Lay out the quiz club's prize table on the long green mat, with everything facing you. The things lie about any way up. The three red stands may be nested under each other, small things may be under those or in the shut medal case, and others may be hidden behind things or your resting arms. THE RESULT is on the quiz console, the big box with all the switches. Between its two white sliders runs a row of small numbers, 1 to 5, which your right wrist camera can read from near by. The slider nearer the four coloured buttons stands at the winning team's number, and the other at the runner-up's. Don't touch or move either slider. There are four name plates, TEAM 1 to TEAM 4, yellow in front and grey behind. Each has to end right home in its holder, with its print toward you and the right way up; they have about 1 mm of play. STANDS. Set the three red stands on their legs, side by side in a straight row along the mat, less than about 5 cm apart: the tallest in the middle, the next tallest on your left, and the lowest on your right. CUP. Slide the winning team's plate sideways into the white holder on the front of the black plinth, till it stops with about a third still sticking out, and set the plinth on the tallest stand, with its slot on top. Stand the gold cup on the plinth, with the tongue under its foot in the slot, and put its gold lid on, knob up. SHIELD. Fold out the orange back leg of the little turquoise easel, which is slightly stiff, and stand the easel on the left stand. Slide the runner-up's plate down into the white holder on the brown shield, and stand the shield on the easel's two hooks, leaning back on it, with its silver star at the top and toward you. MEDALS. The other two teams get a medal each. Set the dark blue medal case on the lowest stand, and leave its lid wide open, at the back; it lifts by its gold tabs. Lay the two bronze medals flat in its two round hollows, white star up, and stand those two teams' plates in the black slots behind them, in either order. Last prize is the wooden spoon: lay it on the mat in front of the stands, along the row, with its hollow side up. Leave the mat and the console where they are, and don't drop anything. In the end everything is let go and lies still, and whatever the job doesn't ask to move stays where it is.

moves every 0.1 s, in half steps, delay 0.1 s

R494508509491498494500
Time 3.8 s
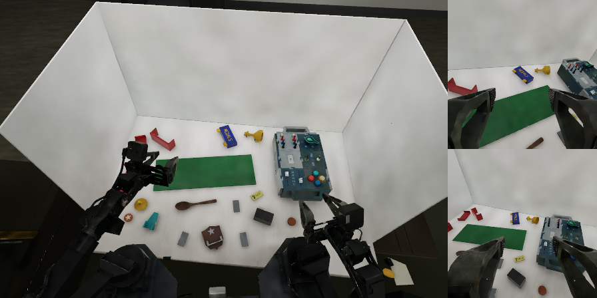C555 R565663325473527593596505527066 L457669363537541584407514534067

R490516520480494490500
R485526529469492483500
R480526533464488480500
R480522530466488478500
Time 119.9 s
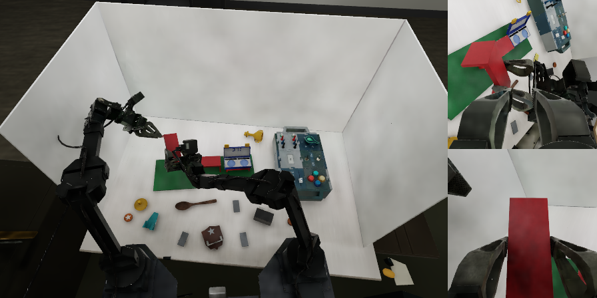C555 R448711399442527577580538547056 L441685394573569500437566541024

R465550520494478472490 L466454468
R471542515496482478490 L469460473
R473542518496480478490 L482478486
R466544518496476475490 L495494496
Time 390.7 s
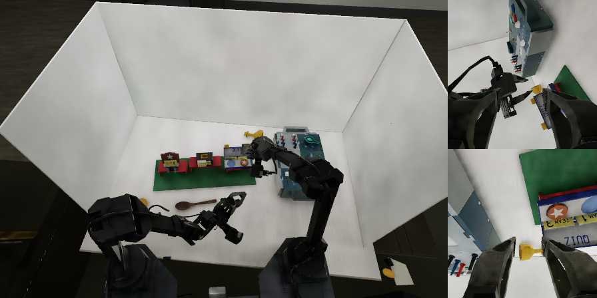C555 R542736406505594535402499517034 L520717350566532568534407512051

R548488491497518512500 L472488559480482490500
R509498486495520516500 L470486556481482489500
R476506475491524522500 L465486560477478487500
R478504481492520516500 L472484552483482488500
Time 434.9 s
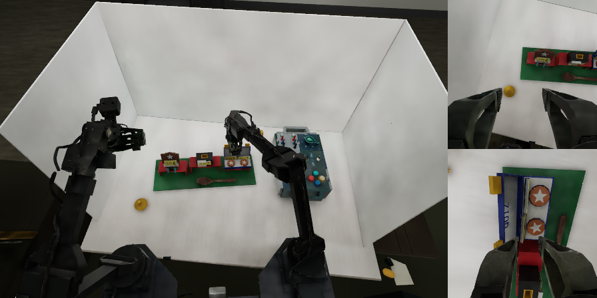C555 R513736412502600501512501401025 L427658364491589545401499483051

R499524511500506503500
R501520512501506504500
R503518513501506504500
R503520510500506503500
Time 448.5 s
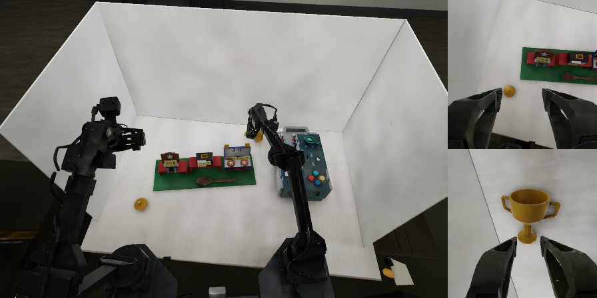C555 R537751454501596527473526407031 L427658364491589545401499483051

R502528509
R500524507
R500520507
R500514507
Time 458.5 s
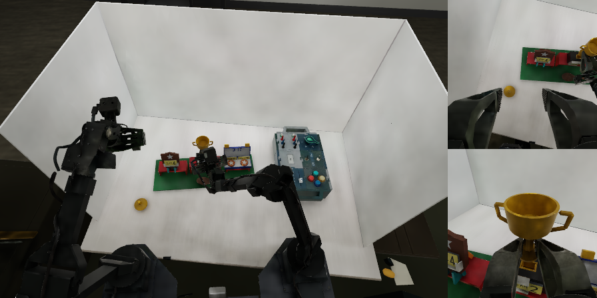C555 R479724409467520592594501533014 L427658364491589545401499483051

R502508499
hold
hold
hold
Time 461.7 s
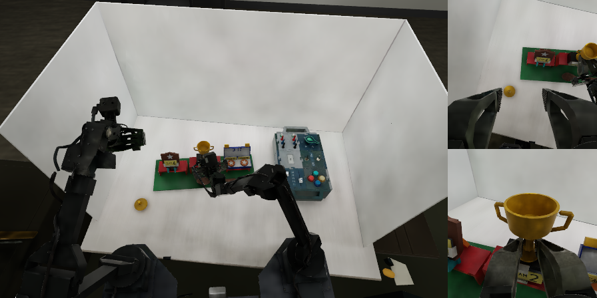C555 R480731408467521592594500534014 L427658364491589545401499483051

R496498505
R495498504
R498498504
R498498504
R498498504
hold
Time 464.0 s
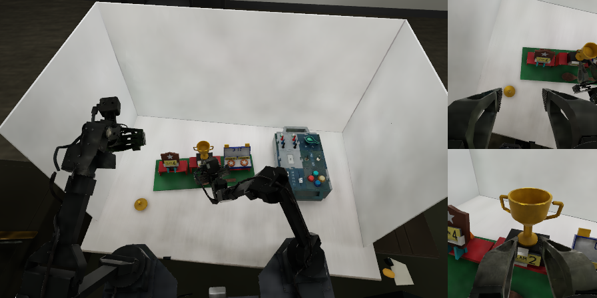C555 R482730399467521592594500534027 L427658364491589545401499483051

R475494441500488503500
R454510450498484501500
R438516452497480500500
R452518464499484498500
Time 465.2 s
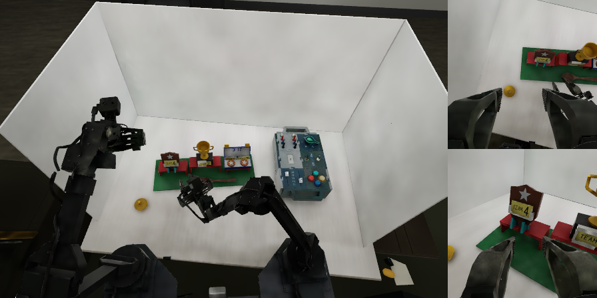C555 R458736378443523579581501558037 L427658364491589545401499483051

R453522458499484498500
R448526455499482498500
R435528441499478498500
R453520455498484501500
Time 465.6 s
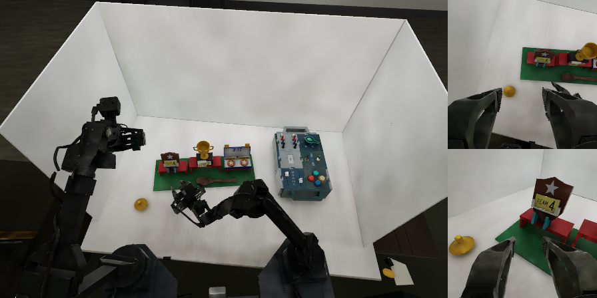C555 R449740371435524572575501566037 L427658364491589545401499483051

R454520457498484501500
R450524455497482500500
R441530442499478498500
R455520454499484498500
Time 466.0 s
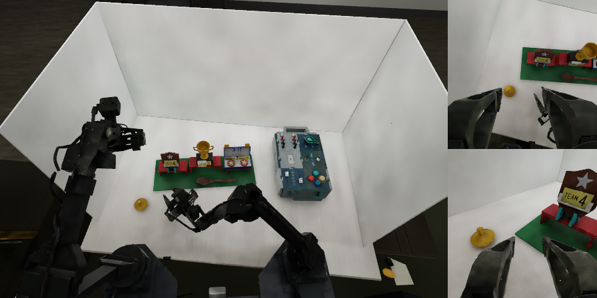C555 R441744364428525565568501574037 L427658364491589545401499483051

R456522456499484498500
R449522453500484500500
R448528449499482498500
R456520453499484498500
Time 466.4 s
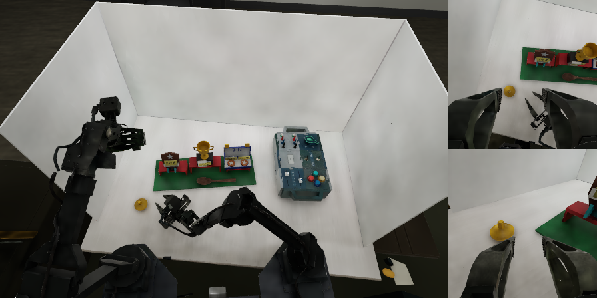C555 R433748357423526558560500580037 L427658364491589545401499483051

R459518473498490501500
R461512492498494501500
R465514497
R469508499500496500500
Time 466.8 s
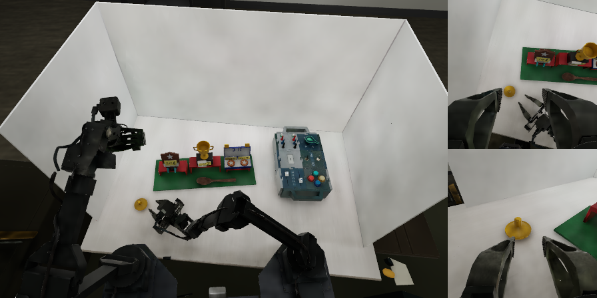C555 R426752353420527553555501583037 L427658364491589545401499483051

R474508499
R477504500
R480504500500496500500
R482502499
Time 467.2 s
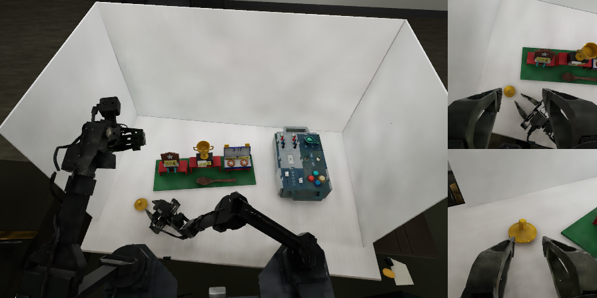C555 R422753354419527552554501584037 L427658364491589545401499483051

R483504501
R484500499
R489500499
R494496502
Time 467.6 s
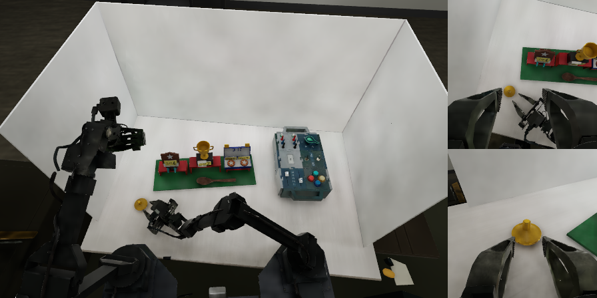C555 R420755353418527551553501585037 L427658364491589545401499483051

R497498500
hold
R496494498
hold
R497494502
R498496501
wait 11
R483502508501498502500
R471504518
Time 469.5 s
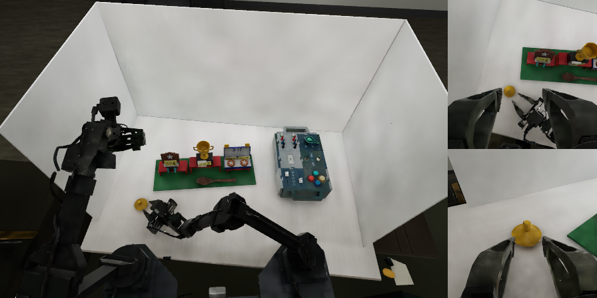C555 R419754354418527551553501585037 L427658364491589545401499483051

R470506520503498500500
R479514521
R481512522
R485514524
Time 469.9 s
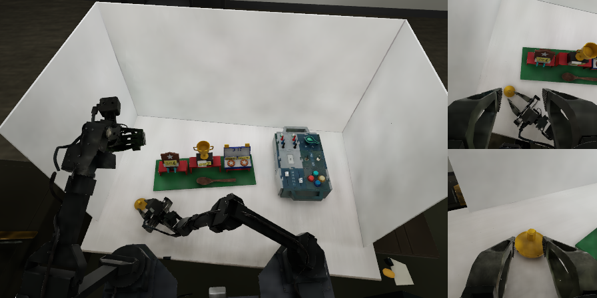C555 R413755355417525550551500586037 L427658364491589545401499483051

R486510518
R494508515
R493508513
R491508517
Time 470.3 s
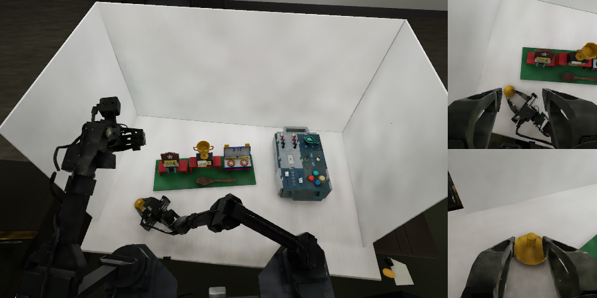C555 R411756357417526550551500586037 L427658364491589545401499483051

R489508519
R495506516
R499506511
R503506510
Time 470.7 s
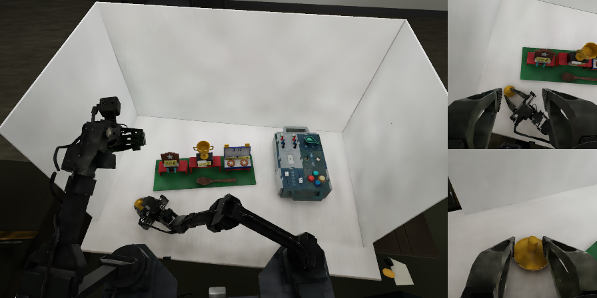C555 R409756358417526549551500586037 L427658364491589545401499483051

R501500512
R503504508
R503504510
R504504509
R501500504
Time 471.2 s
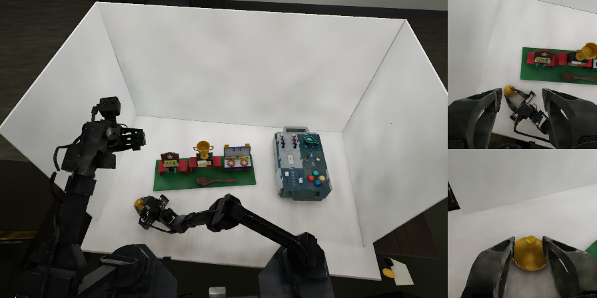C555 R409757359417526550552500586037 L427658364491589545401499483051

hold
hold
hold
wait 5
R499500498500500500463
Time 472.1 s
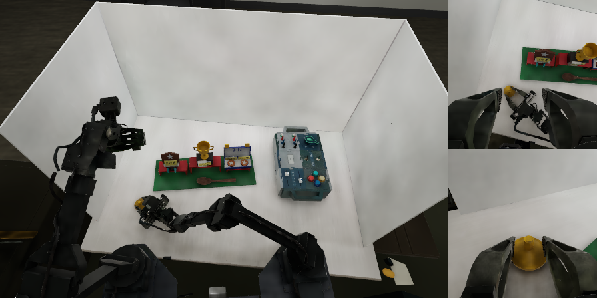C555 R409757359417526550552500585037 L427658364491589545401499483051

R501500502498500501463
R500500500500498500477
R501504502500500500487
R500502500500500500487
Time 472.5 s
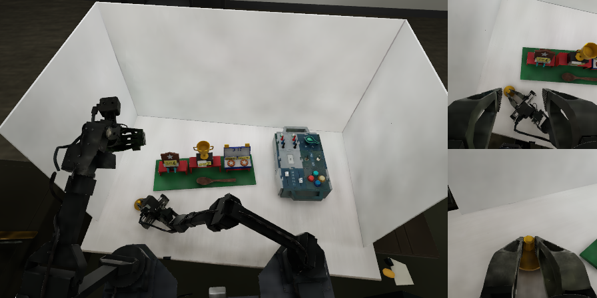C555 R409757359417526550551500586014 L427658364491589545401499483051

R501502502498500501487
R501482502
R500466497
R505434506500502500490
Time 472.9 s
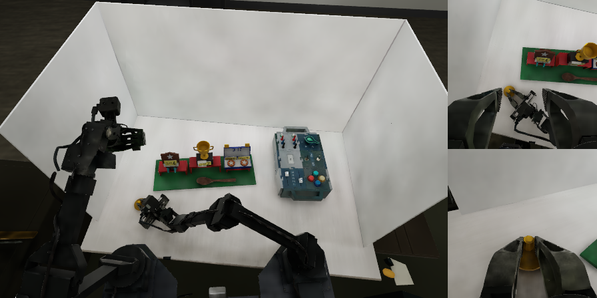C555 R409757359417526550552500586014 L427658364491589545401499483051

R508402517501504502490
R523386543502512503490
R542388568504518502490
R559396586502524503490
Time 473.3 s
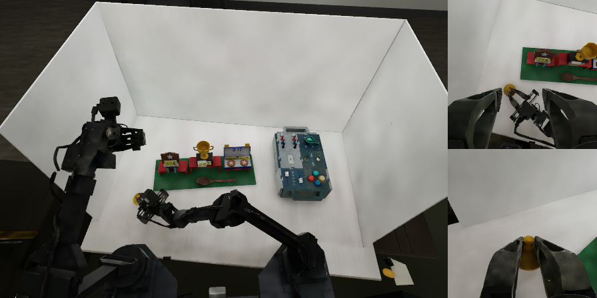C555 R411744363419526553555500584014 L427658364491589545401499483051

R568400592502526503490
R576408586501526502490
R578410579501524502490
R583412575501524502490
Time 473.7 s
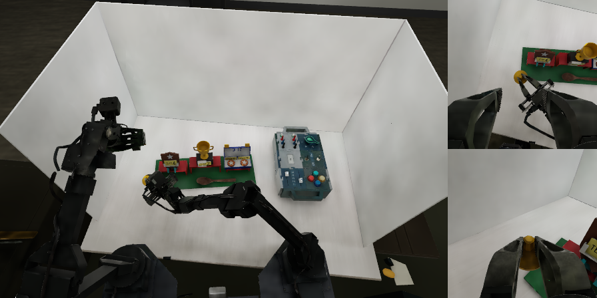C555 R423730378428525565567499574014 L427658364491589545401499483051

R588414571501526502490
R582426561501524502490
R575440548498520501490
R568446539501516502490
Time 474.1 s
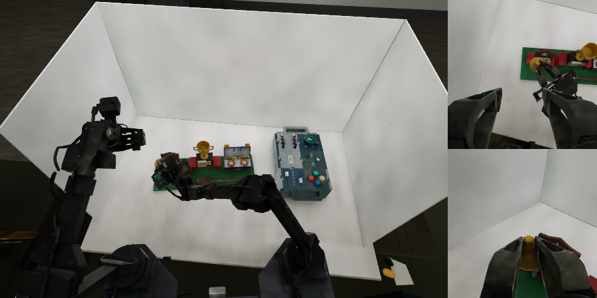C555 R437718391438525575577499564014 L427658364491589545401499483051

R547460525501510502490
R548462523500510500490
R559460528500514500490
R568452533500516500490
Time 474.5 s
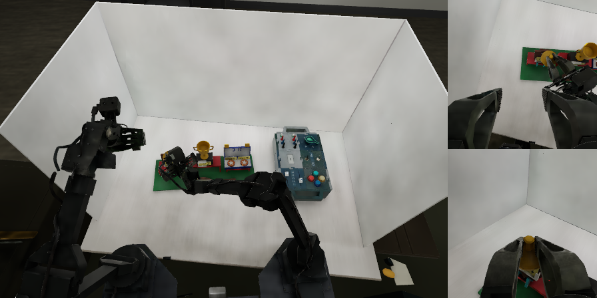C555 R446713396444525579582500558014 L427658364491589545401499483051

R552464525500512500490
R555468523500512500490
R563468520500514500490
R573460522500516500490
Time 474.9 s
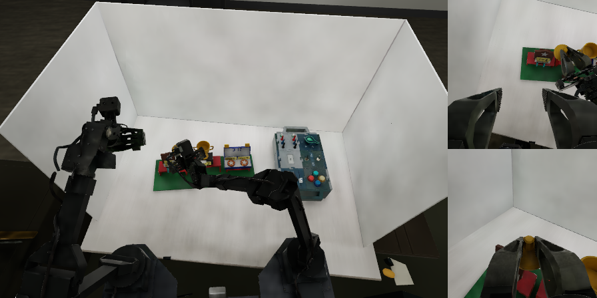C555 R455708401451525583586500551014 L427658364491589545401499483051

R556468520500512500490
R559476518500512500490
R565478516499512498490
R568476513499512498490
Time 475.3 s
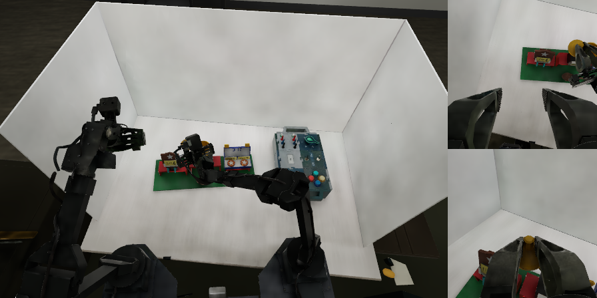C555 R465703405458526587590501544014 L427658364491589545401499483051

R561478517500512500490
R547500509500510500490
R534516502499506498490
R524520499
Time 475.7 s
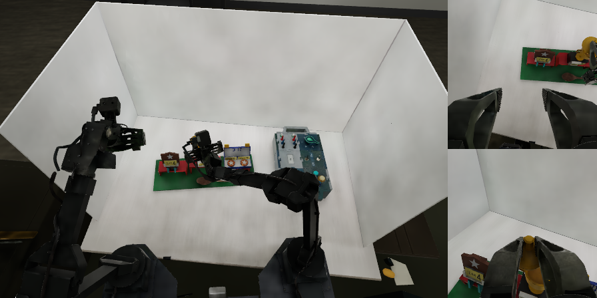C555 R474701407464526589593501537014 L427658364491589545401499483051

R523518500499502498490
R518516501
R518518501500504497490
R516520498
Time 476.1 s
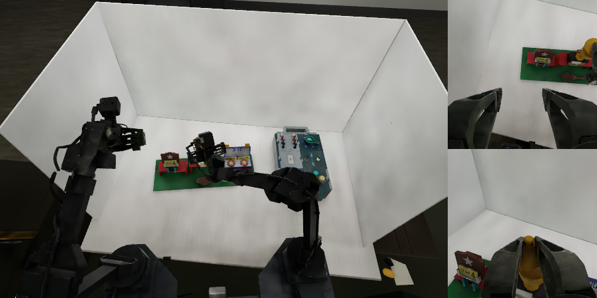C555 R477703408465526590593501536014 L427658364491589545401499483051

R516524498
R515528496498502497490
R513524500
R508522497
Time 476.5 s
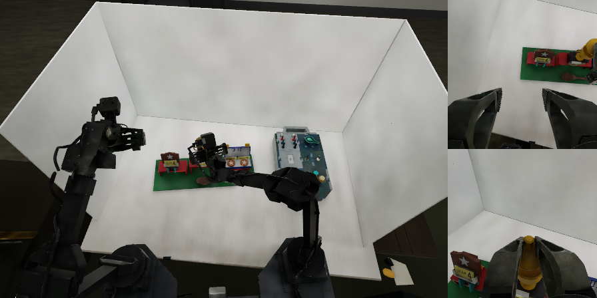C555 R479704408466525591594501534014 L427658364491589545401499483051

R506520495
R508518497
R505518496
R505520496
R503514498
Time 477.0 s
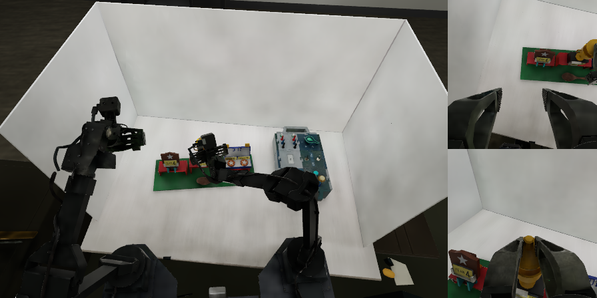C555 R479706408467526591594501534014 L427658364491589545401499483051

R503508498
hold
hold
hold
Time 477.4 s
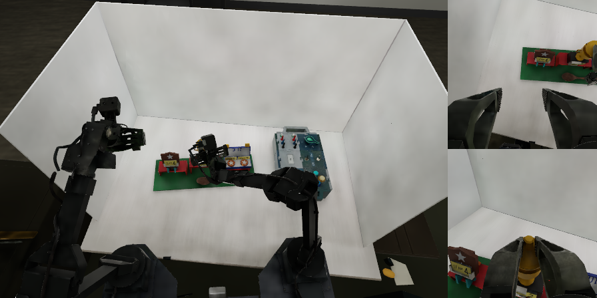C555 R480707408467527591594500534014 L427658364491589545401499483051

hold
R498506501
R495510504502502499490
R495512504
R494508502
R493506500
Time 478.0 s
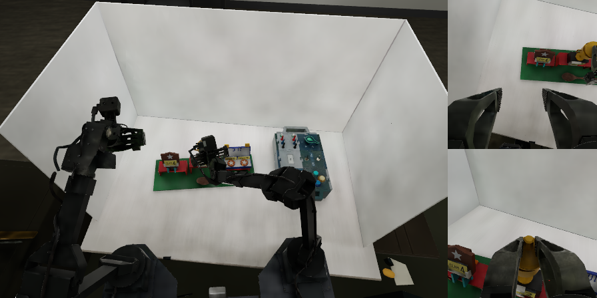C555 R480709408469527591594499533014 L427658364491589545401499483051

R493506500
R493502500
R494504499
R493500498
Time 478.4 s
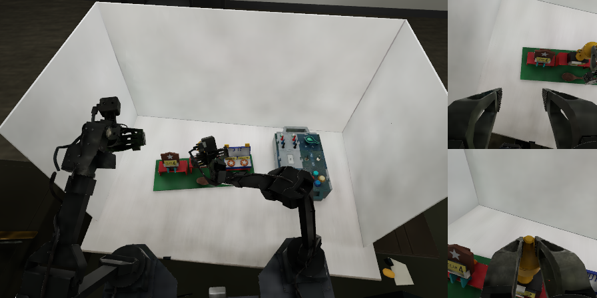C555 R480710408469527591595499533014 L427658364491589545401499483051

R494500499
R494502499
R494500499
R494500499
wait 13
R500500500500500500515
R500500500500500500515
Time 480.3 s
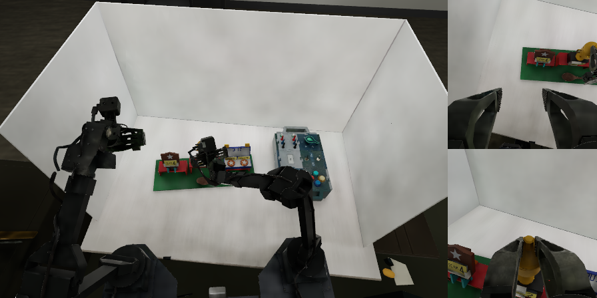C555 R480711409468527591594499533015 L427658364491589545401499483051

R500500500500500500511
hold
hold
hold
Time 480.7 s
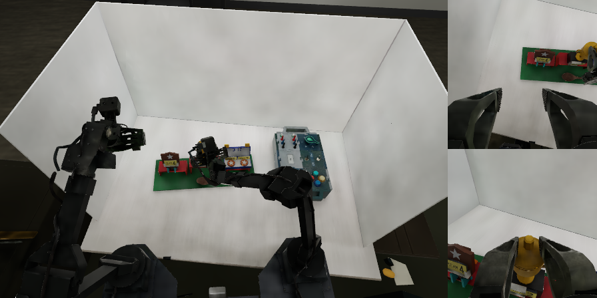C555 R480711408469527591594499533027 L427658364491589545401499483051

hold
R502494493
R503492485
R511484461
R521478441
R524474426
R526480419
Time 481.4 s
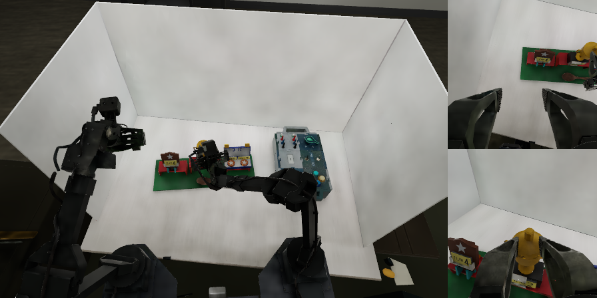C555 R481709402469527591594499533027 L427658364491589545401499483051

R528486421498500501500
R528502425496500501500
R527518424493500500500
R528530421490502500500
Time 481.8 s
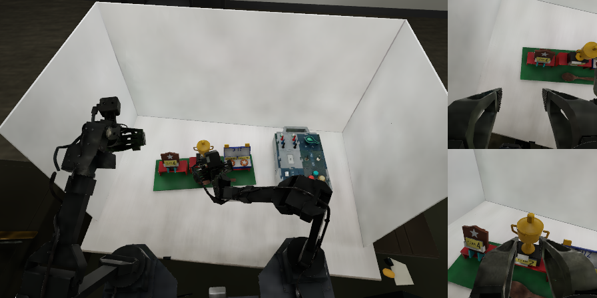C555 R484708389468528591594500533027 L427658364491589545401499483051

R519522443493502500500
R523524445493502500539
R535530440492502499539
R537532434492502499526
